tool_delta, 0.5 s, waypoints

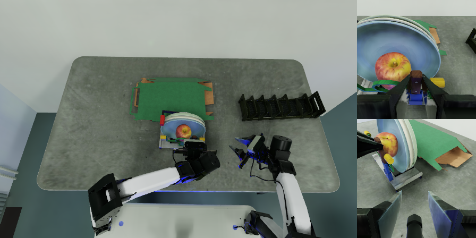R 245 811 288, -66 50 55, 64 1 77, 39. L 77 808 304, 4 49 87, 100 -1 -4, 16. Camera 959, 1 90 44, 100 -2 0

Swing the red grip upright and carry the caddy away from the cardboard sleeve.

R500500500500500500501 L500499499500497501512
